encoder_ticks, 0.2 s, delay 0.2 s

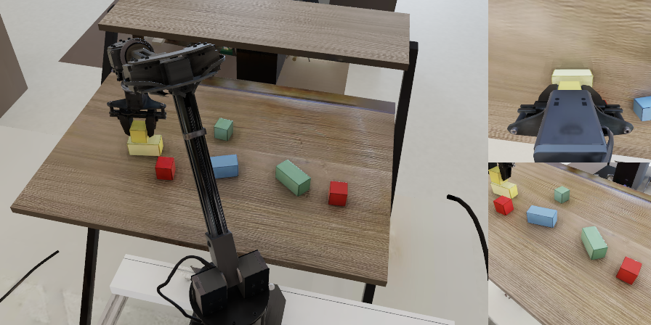R joints 39 28 -5 1 66 28, 306 247 57, -1 1 -100, 17 -99 -1, 29. Camera -321 -91 646, 69 16 -70, 22 -97 0
2487,2372,1988,2063,2798,2368,29

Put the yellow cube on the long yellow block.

2486,2372,1993,2056,2780,2369,18
